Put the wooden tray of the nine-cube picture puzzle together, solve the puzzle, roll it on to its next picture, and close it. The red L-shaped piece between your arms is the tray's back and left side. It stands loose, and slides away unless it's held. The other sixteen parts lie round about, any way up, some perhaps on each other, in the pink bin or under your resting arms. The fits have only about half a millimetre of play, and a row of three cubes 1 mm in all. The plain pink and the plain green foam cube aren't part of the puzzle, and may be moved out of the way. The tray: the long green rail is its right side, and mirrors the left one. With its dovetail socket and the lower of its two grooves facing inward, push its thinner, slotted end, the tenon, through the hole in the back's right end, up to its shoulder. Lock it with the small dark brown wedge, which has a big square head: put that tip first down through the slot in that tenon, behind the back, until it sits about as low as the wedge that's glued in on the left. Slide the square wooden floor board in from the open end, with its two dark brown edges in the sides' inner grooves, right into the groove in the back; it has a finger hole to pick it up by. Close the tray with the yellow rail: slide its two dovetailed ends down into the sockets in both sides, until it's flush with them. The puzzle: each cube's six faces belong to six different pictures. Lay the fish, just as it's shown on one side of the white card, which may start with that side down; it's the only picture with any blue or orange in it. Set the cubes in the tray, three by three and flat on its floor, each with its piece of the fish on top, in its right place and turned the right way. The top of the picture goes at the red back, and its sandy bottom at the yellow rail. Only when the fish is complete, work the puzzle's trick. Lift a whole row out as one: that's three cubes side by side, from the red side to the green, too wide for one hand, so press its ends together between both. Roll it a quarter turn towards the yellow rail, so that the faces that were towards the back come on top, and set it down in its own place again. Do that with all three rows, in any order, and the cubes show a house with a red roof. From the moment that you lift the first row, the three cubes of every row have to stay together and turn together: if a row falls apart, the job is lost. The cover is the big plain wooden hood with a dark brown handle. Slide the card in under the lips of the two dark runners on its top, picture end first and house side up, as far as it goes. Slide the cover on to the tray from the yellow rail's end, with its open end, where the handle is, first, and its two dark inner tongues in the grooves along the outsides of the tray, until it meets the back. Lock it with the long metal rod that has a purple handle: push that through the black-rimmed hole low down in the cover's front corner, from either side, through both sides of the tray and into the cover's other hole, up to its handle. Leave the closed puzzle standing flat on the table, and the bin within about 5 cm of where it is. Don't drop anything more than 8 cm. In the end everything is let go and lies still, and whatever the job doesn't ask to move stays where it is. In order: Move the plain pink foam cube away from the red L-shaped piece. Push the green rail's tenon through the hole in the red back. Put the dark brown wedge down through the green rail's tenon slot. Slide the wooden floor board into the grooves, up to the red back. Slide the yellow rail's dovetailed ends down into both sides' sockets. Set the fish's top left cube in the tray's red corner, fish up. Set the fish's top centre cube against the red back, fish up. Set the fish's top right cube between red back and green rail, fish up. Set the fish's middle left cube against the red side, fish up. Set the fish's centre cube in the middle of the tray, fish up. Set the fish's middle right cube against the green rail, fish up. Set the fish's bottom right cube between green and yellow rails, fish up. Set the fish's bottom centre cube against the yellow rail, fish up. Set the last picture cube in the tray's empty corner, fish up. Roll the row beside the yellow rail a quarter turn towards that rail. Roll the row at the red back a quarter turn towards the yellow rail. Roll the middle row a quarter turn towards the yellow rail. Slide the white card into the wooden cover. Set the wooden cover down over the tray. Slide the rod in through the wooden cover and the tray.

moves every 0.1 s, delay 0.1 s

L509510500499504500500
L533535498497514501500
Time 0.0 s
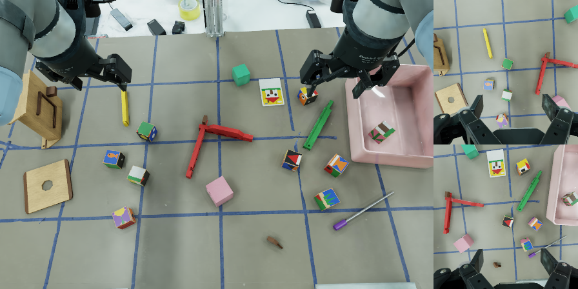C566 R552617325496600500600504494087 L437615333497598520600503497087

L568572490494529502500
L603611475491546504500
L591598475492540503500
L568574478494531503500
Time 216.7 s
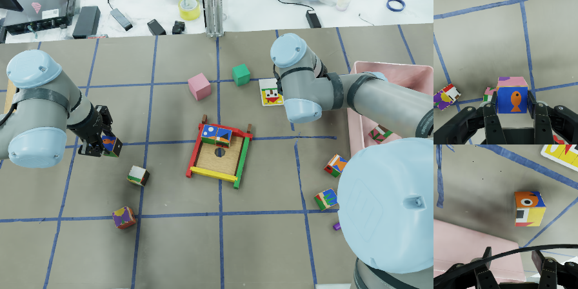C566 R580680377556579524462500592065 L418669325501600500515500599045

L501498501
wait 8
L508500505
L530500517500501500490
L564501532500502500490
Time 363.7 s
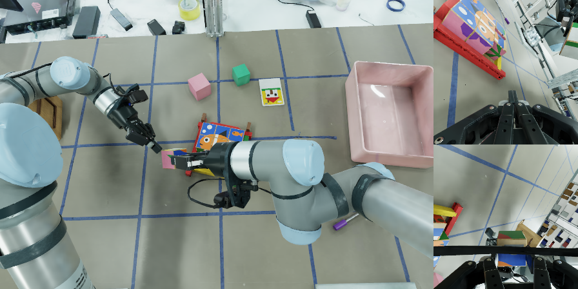C566 R471650308421556525439432460045 L449685326569536437484423438001

R503455527
R502463522
R502474515
R501485509
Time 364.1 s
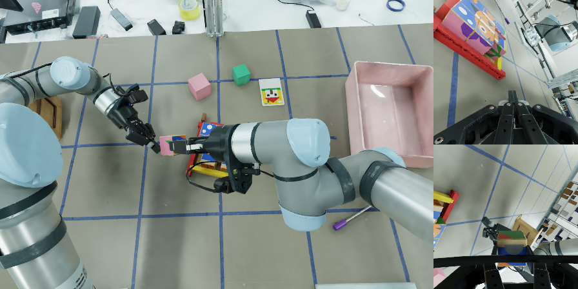C566 R471641314421556525439432460045 L449685326569536437484423438001

R500492504
R500496502
R500498501
hold
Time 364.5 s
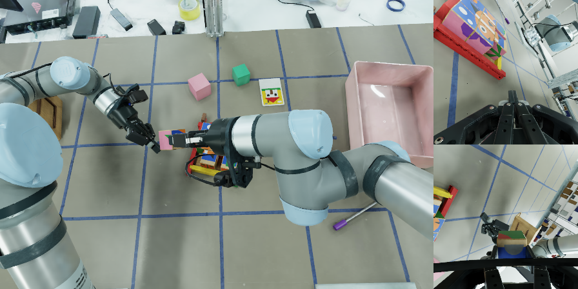C566 R471639315421556525439432460045 L449685326569536437484423438001

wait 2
R500502502499500499490
R498509507495502496490
R496520513489506492490
R494534519483510487490
R493547523477514481490
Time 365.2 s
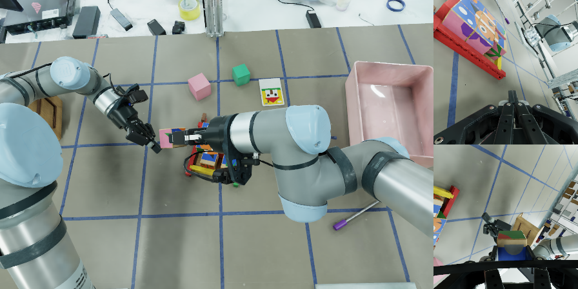C566 R471642317424561524435432465045 L449685326569536437484423438001

R493557524473517476490
R495564521471519471490
R498566516471520466490
R502565510473521463490
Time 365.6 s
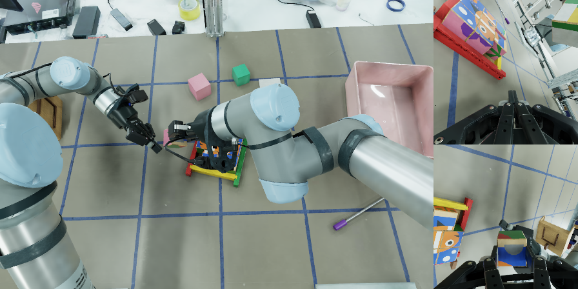C566 R469655323442579518419442490045 L449685326569536437484423438001

R506559504476520460490
R510551499479519460490
R512542496483517461490
R513532494488514464490
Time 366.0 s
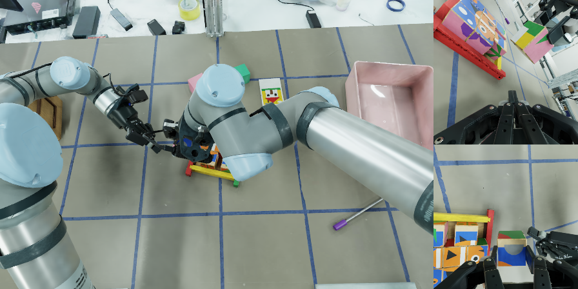C566 R471669324472596507405472515045 L449685326569536437484423438001

R512523494491510470490
R510515494495507477490
R506509496497504485490
R504506497498502491490
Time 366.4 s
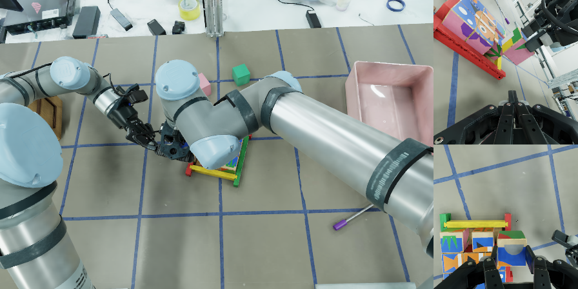C566 R474674323496600501403496524045 L449685326569536437484423438001

R502504498499501495490
R501503499
R500502499
R500502499
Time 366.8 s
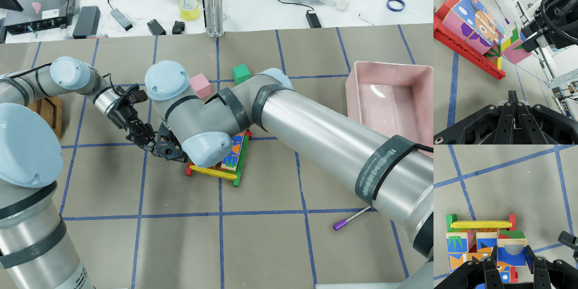C566 R474674323500600501403500525045 L449685326569536437484423438001

R500502499
R500502499
R500502499
R499502499
R499502499
R500502499
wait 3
R500511501
R500530502
R500539502
R500534502
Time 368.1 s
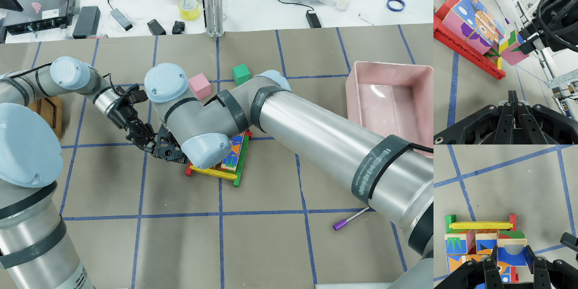C566 R474679323500600500403500525045 L449685326569536437484423438001

R501525501
R501514501
R501507501
R501504501
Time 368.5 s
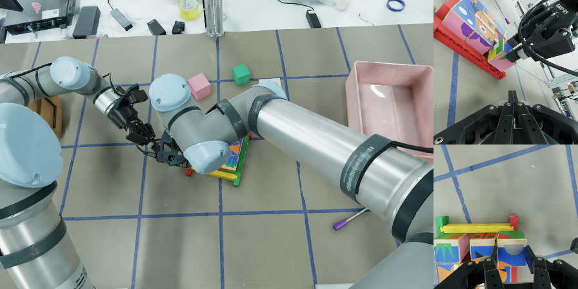C566 R474684323500600500403500525045 L449685326569536437484423438001

R501502501
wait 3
R501501501
R503501500
R505501500
R507501500
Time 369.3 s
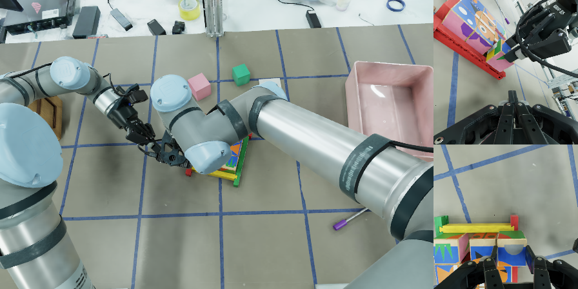C566 R475685323500600500403500525045 L449685326569536437484423438001

R506500500
R506498501
R507498501
R506498501
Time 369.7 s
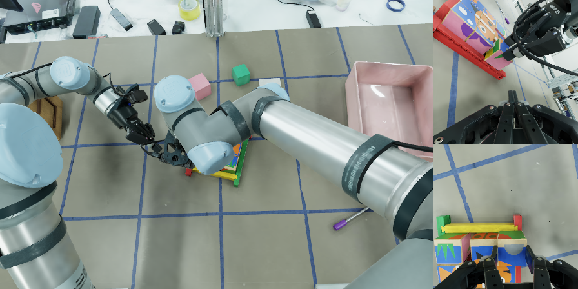C566 R476685323501600500403500525045 L449685326569536437484423438001

R506498501
R506498501
R506498501
R505498500
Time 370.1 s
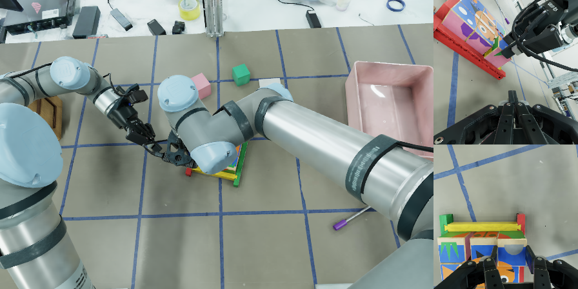C566 R478685323501600500403501525045 L449685326569536437484423438001

R505498500
R504498500
R504498500
R504498500
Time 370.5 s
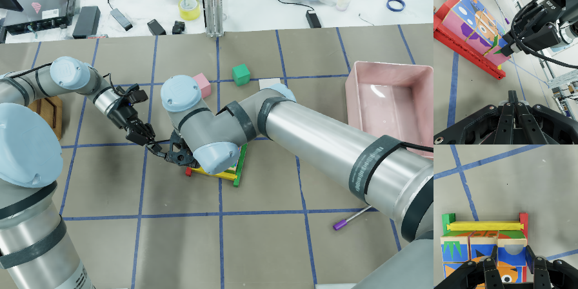C566 R479686323501600500403500525045 L449685326569536437484423438001

R504498500
R503497500
R502498501
R502498501
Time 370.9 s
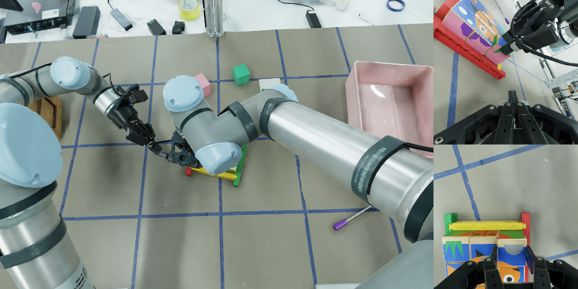C566 R480686323501600500403500525045 L449685326569536437484423438001

R501499501
hold
R500500500
R500500500
R500501500
R500502500
hold
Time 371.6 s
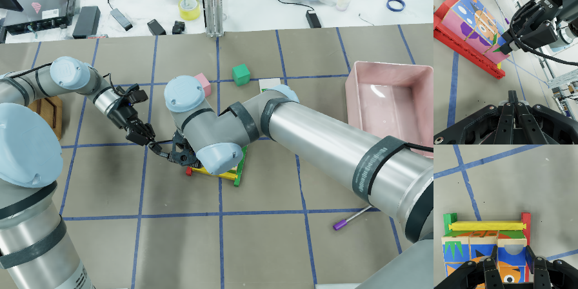C566 R481686323500600500403500525045 L449685326569536437484423438001

hold
hold
hold
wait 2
R500500500499501500514
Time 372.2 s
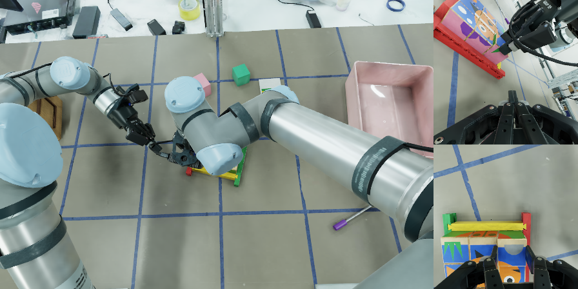C566 R481686324500600500403500525045 L449685326569536437484423438001

R500500500499501500505
R500500500499501500505
R500499500500500500505
hold
